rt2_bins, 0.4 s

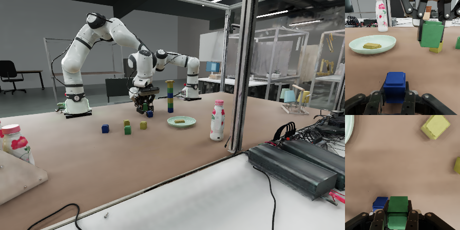R 385 -166 91, -25 6 -97, -4 -100 -6, 32. L 323 -104 17, 94 0 -33, 0 -100 1, 32. Camera 1441 -610 386, -81 51 -29, 53 85 0

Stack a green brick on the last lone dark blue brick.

0 109 151 127 132 132 133 255 128 128 128 128 128 128 255
